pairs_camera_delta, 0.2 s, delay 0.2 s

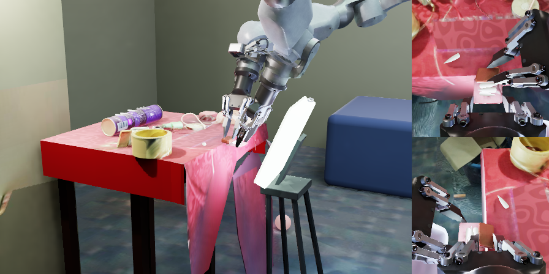R 62 -2 1310, -27 93 -23, -86 -13 49, 24. L 95 12 1286, -38 81 44, 50 -22 84, 50. Camera 347, 0 -97 -26

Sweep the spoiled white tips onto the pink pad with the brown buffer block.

R: position x=+4 y=-1 z=-1 rotation rx=+0.4 ry=-0.3 rz=-0.1 grip=-14 | L: position x=+0 y=+0 z=+0 rotation rx=+0.1 ry=-0.1 rz=+0.0 grip=-14
